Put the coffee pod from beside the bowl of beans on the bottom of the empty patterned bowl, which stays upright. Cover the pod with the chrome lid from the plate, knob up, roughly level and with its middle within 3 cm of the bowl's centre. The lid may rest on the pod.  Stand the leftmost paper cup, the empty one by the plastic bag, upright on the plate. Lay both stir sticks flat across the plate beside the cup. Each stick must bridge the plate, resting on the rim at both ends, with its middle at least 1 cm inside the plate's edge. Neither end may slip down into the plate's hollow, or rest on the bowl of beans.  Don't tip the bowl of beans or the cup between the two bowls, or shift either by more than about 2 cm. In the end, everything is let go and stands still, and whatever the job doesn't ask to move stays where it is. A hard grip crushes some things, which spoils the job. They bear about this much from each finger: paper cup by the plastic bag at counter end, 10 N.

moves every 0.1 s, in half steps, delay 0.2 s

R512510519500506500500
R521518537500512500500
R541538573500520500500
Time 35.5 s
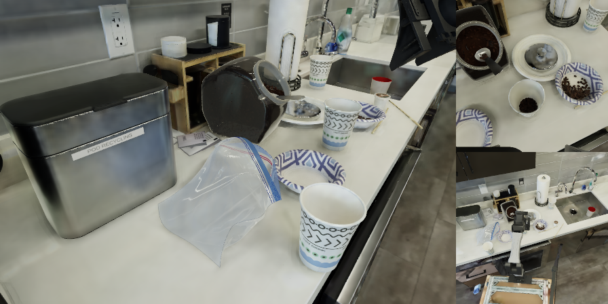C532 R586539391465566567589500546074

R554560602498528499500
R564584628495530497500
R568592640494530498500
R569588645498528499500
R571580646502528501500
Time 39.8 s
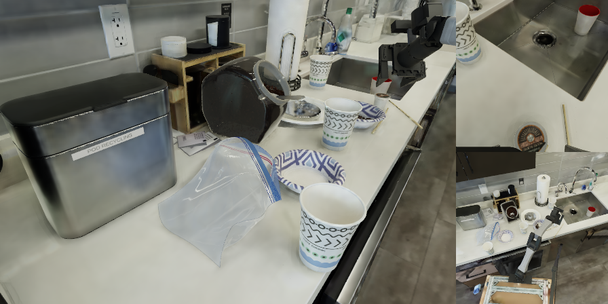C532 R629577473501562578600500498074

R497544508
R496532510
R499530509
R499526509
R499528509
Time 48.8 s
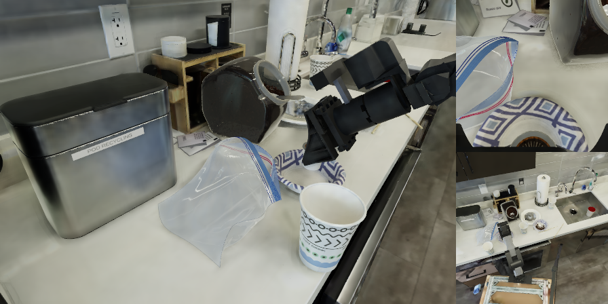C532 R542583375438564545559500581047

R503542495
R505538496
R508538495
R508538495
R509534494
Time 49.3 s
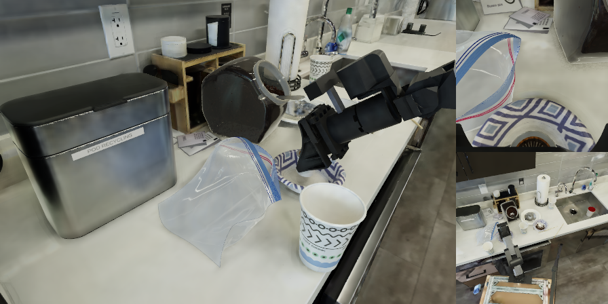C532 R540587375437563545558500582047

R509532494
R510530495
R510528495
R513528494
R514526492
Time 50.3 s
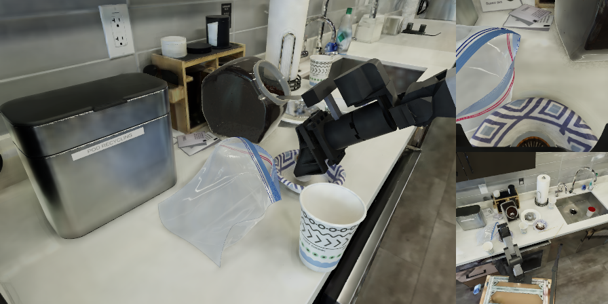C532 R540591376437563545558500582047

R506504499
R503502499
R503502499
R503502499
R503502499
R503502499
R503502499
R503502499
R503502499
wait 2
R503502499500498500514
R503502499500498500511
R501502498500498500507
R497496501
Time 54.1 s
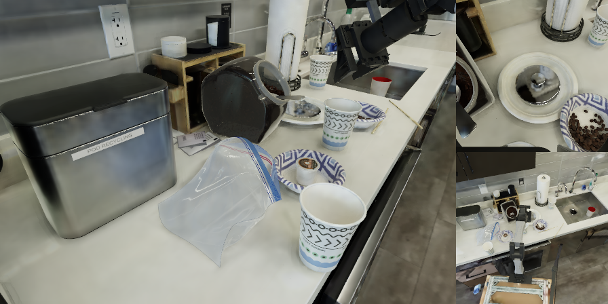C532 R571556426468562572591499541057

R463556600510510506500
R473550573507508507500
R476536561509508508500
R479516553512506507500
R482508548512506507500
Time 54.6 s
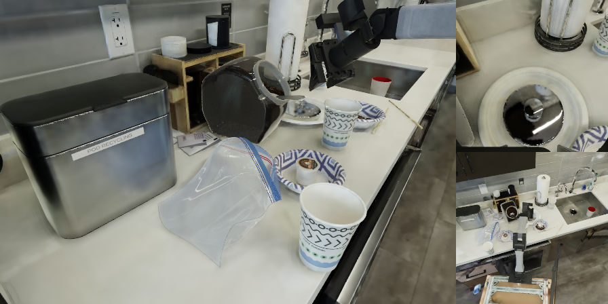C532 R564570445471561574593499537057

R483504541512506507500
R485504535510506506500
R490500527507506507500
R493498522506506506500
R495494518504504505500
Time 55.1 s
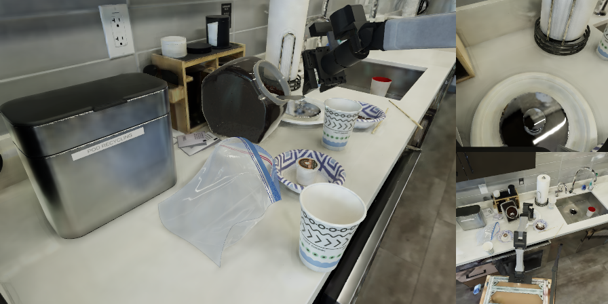C532 R562574450471558576593499537057

R494494517504504505500
R495494516504504505500
R494498513502504504500
R496500510
R497500508
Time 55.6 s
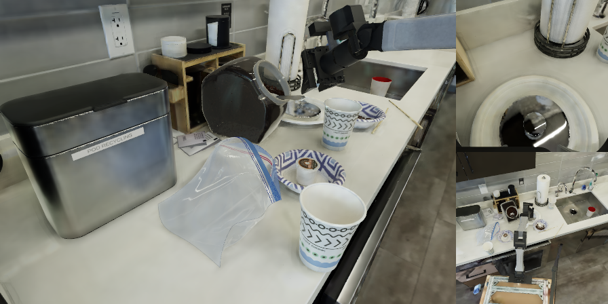C532 R561574452470556577593499536057

R500498504
R501496503
hold
hold
hold
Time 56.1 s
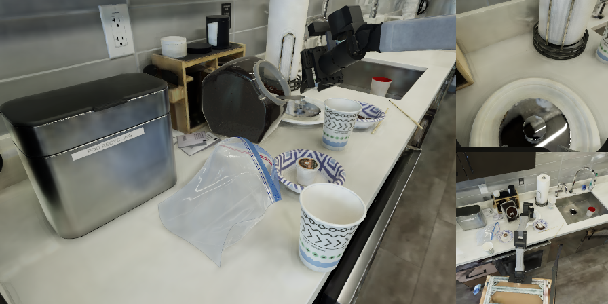C532 R561574453471556578594500535057

R497508512
R493516526
R490528539
R492540540
R496548536
R499548528
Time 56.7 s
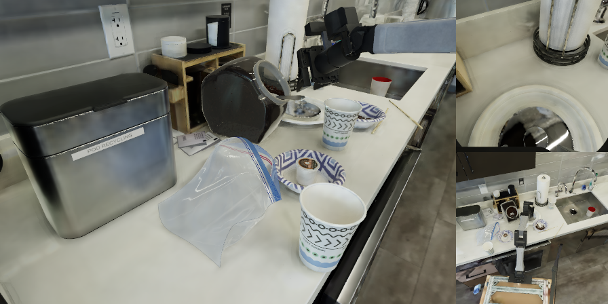C532 R559575458471554579594501535057

R499536516
R499528509
R497522508
R497518508
R498516506
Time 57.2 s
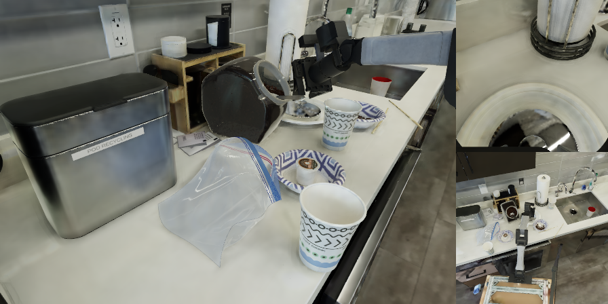C532 R558583462472556578594500534057

R500520504
R500524504
R501526503
R502530501
R502532501
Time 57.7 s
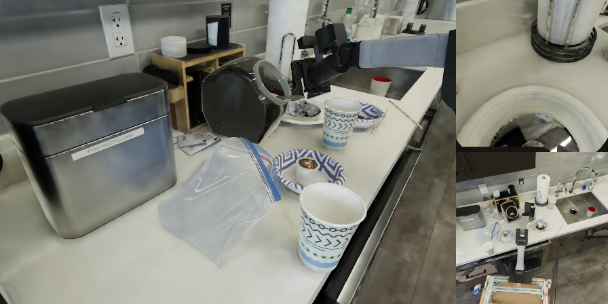C532 R557584464471554579594501534057

R503528499
R504526498
R505524496
R505524496
R506524494495498497500
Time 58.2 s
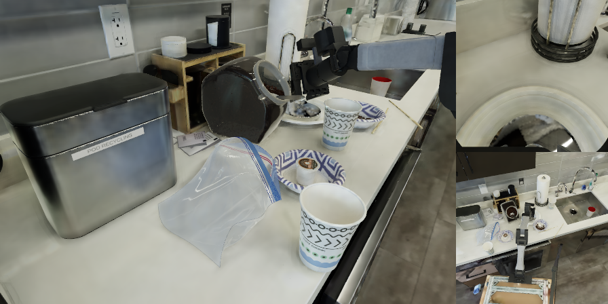C532 R557586465471554579594501534057

R506524494495498497500
R506524494495498497500
R503520495
R500514496
R499506497
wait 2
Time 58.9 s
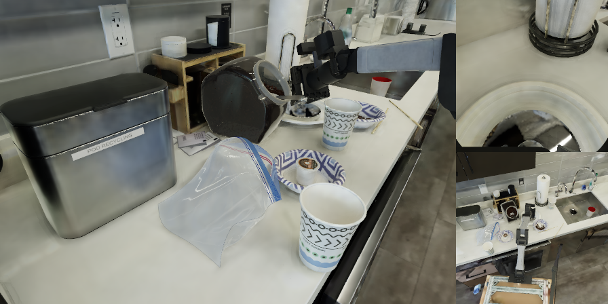C532 R558589464472555578594500533057

hold
R499498497500500500460
R499498497500500500460
R498498499500500500460
R499498497500500500466
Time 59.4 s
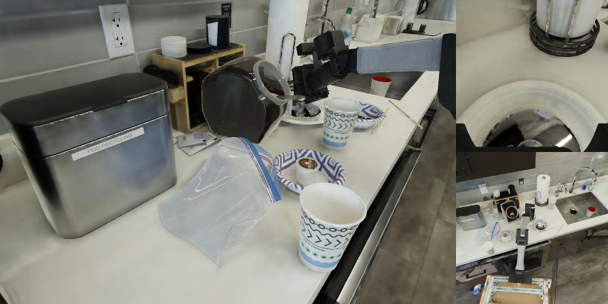C532 R558589464472556578594500534039

R501498498500500500466
R499498497500500500466
R501476498
R501454498503500502490
R501408498508500503490
R501364498511500505490
R504314493518500509490
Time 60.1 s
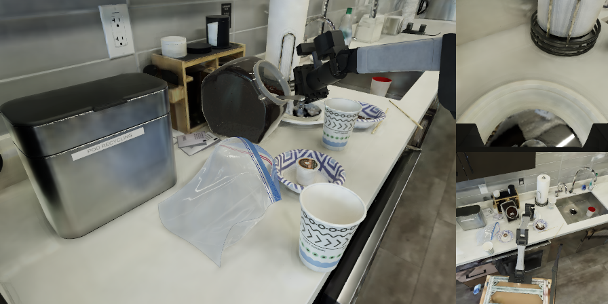C532 R558589464472556578594500534034

R508278491526500512490
R526276467522502509490
R543274447520502510490
R560310420515502507490
R575346403511504505490
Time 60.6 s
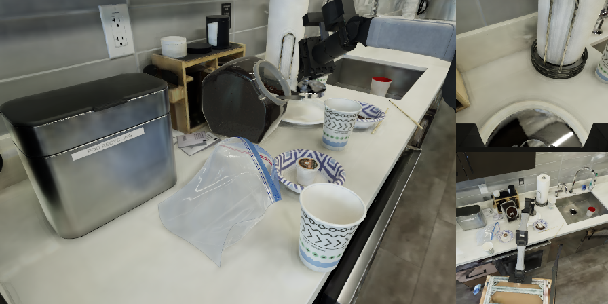C532 R558566463470552580594500534034

R580398385508502503490
R575438382503502502490
R561462370505498503490
R548462367510494504490
R529454357513486506490
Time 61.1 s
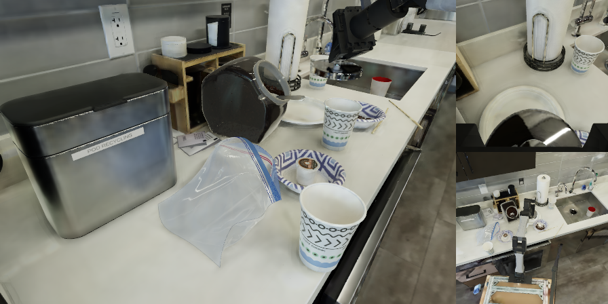C532 R573550441473554580595500532034

R509440354518482509490
R478438356520472510490
R454448352515466510490
R430462356512458507490
R422478358506454506490
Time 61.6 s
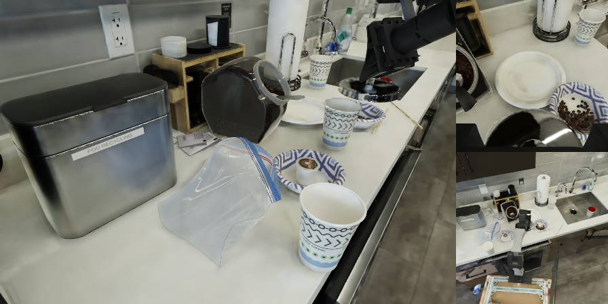C532 R579552409466556576591499541034

R416508367502452504490
R415528376500452500490
R426540404502460501490
R432534428504466505490
R444516458508476510490
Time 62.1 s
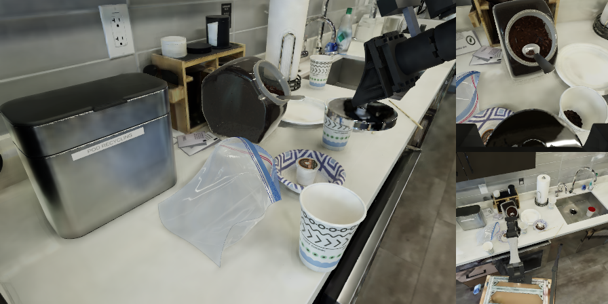C532 R563556381445558560573500568034

R447498471510480514490
R452484482514484516490
R456482487512486515490
R463482491510490514490
R467480493509492513490
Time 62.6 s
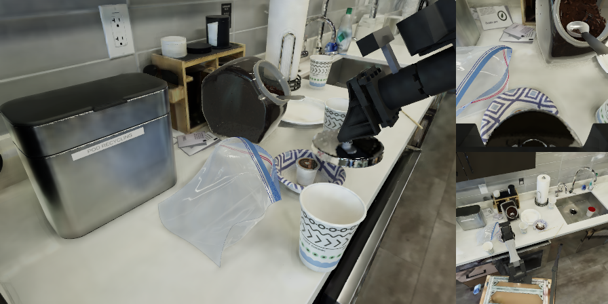C532 R555567370438561549562500579034

R472478499509494513490
R477476502507496511490
R483476504505498510490
R483476504506498509490
R483476504506498509490
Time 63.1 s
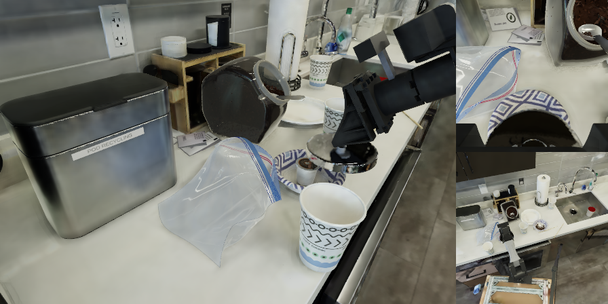C532 R552568369435559548559500581034

R483476504506498509490
R486478503505498508490
R491482504503498507490
R494484501
R496488502
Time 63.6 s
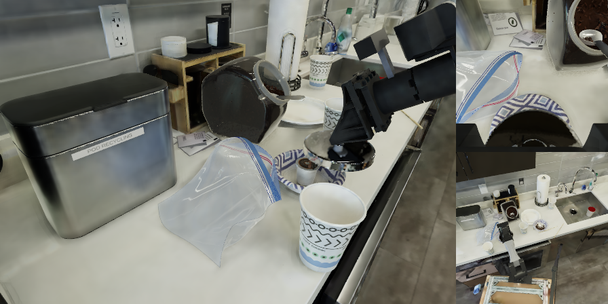C532 R551567369433557548558500581034

R499488502
R499490502
R499490502
R501490503
R501494503
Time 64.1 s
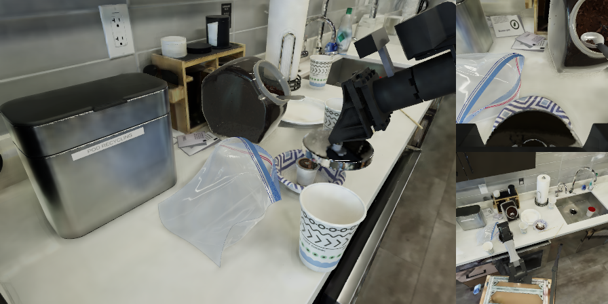C532 R550567369432556548558500582034

hold
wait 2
R491510506
R480518513
R467528522
R459534528
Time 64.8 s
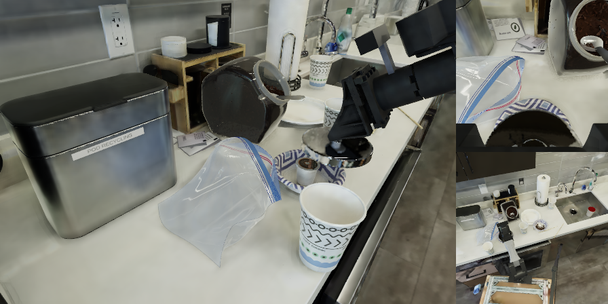C532 R550566369432555548558500582034

R469524523
R473518521
R474512519
R475514517
R481522514
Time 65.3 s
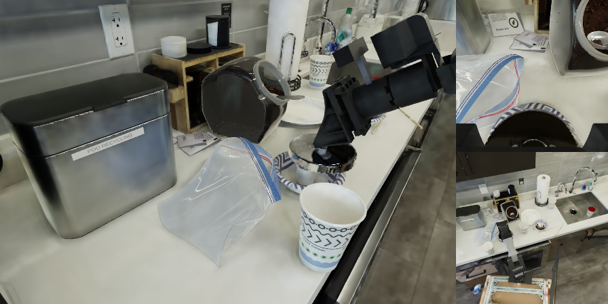C532 R545571373432557547558500582034

R487522509
R491522506
R495530504
R497538501
R501542498
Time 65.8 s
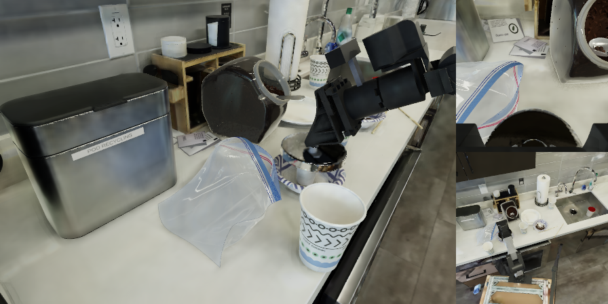C532 R541572375431554548558500582034

R504544498497502493490
R505544496497502493490
R505540496496502495490
R506538494496502495490
R506534494496500495490
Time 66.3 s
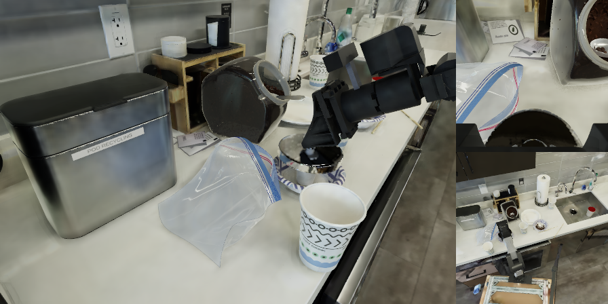C532 R541574376431553549558500582034

R506532494496500495490
R506532494497502493490
R508532495497502493490
R506528494497502493490
R505518496
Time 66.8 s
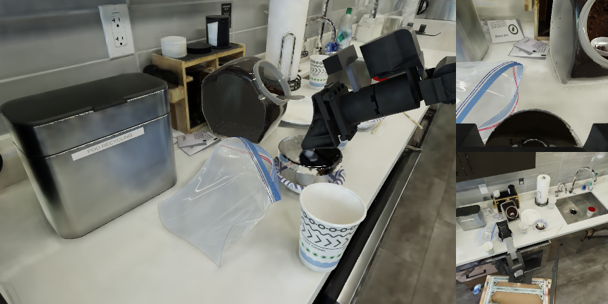C532 R541575376430553549557500582034

R501506498
hold
hold
hold
hold
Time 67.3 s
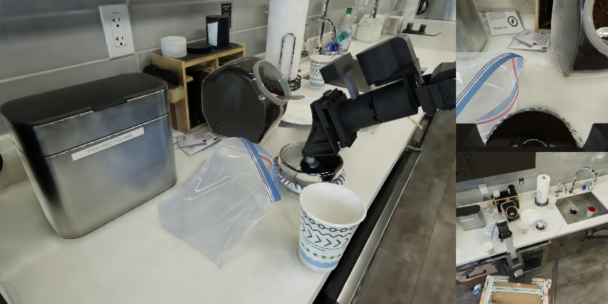C532 R541578375432555548558500582034

hold
hold
R500500500497500501514
R500500500499500502513
R500500500497500501513
hold
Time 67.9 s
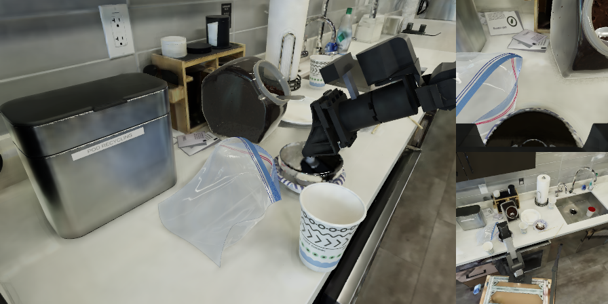C532 R541578375432555549558499582040

R501504498
R503504499
R503504499
R503480499
R502456497
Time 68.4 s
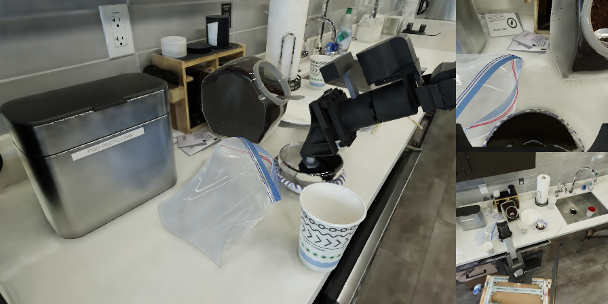C532 R541578375432555549558500581047

R506410499
R509372501
R544378509502508501500
R583404515499516497500
R638460525495528492500
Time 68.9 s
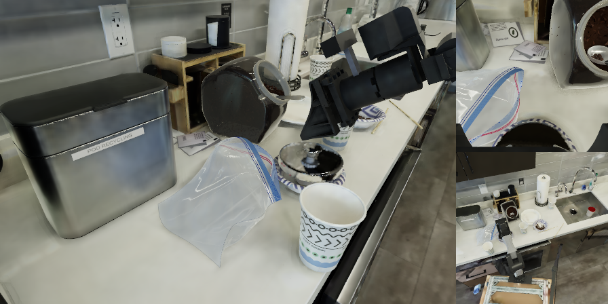C532 R540565376431554549558500581047

R664498537492536490500
R673524548494542491500
R669542550492544490500
R658548557494544491500
R649544563494544494500
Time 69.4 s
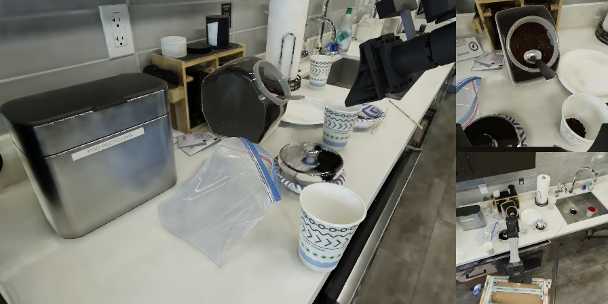C532 R567556387445553565577501564047

R643538574498544496500
R634528584502542497500
R624526600504538498500
R619532611504534498500
R614528619504530498500
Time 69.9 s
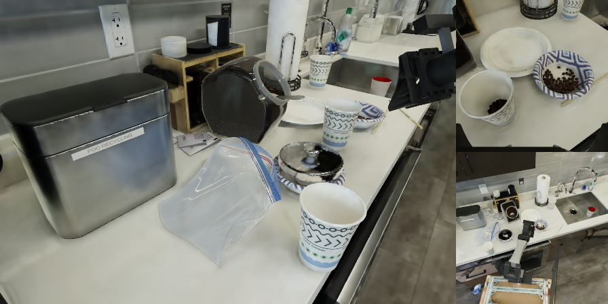C532 R599565402473559576595502532047

R609512630509526496500
R601496644514522497500
R598494649517518496500
R590508649514514497500
R585522646512512496500
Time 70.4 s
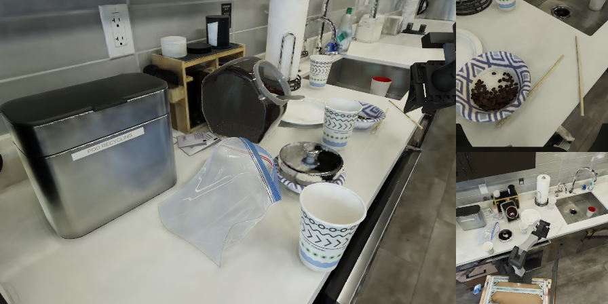C532 R623577425494563577600502507047

R572528630509508496500
R560528616508504495500
R546516593508502495500
R535508579508500495500
R527502562508498495500
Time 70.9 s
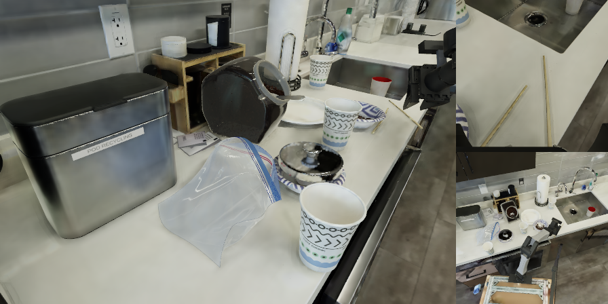C532 R639586450502563578600502496047

R525502551507498497500
R520502539505498496500
R519504533
R514500523
R509496515
